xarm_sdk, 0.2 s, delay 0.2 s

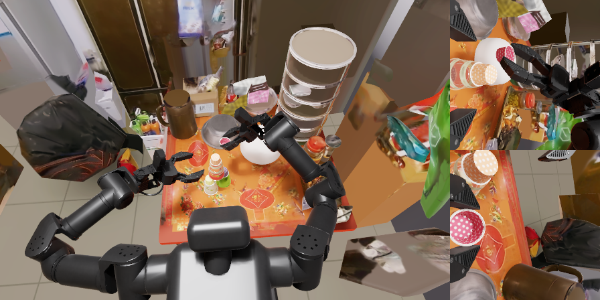R 580 -48 251, 17 70 -69, 97 -25 -2, 51. L 452 68 288, 47 -81 -37, -87 -50 0, 91. Camera -142 -22 1224, 57 -2 -82, -6 -100 -2
right.set_servo_cartesian([579.8, -47.7, 251.5, -178.7, -46.2, 74.8])
right.set_gripper_position(404)
left.set_servo_cartesian([451.6, 68.1, 287.8, -179.2, -68.5, -60.9])
left.set_gripper_position(714)

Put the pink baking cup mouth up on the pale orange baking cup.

right.set_servo_cartesian([509.6, -14.5, 321.4, -180.4, -45.4, 85.7])
right.set_gripper_position(388)
left.set_servo_cartesian([442.0, 86.0, 296.9, -178.0, -68.6, -61.9])
left.set_gripper_position(848)
